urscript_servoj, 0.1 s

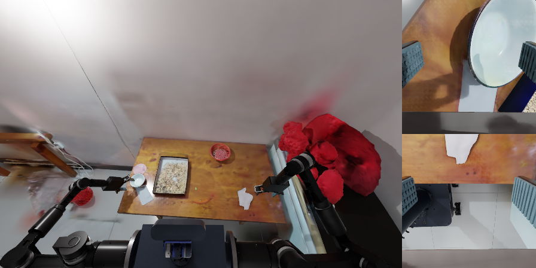R joints 31 4 -112 105 115 33, 294 -435 323, 4 3 -100, -5 -100 -3, 84. L joints 23 -2 -92 59 -50 157, 458 470 47, 33 -40 -86, 55 -66 52, 84. Camera -46 -56 1266, 64 -1 -77, 1 -100 2
servoj([0.5398, 0.0646, -1.9575, 1.8298, 2.0094, 0.5683]) # right
rq_move(0) # right
servoj([0.4087, -0.0279, -1.6007, 1.0266, -0.8700, 2.7366]) # left
rq_move(0) # left

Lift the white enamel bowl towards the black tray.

servoj([0.4263, -0.0068, -1.5851, 1.0229, -0.8530, 2.7420]) # left
